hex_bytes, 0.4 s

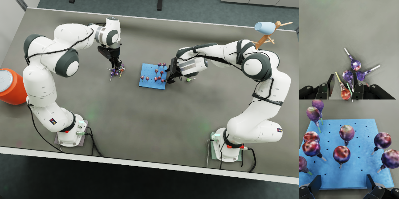R 135 1185 620, -66 74 11, 16 -1 99, 84. L -238 1120 655, -11 91 -40, -68 23 70, 39. Camera 1206, 2 94 34, 100 -2 0

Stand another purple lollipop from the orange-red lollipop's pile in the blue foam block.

8008008008008008000D080184D8E37BE8377B6908
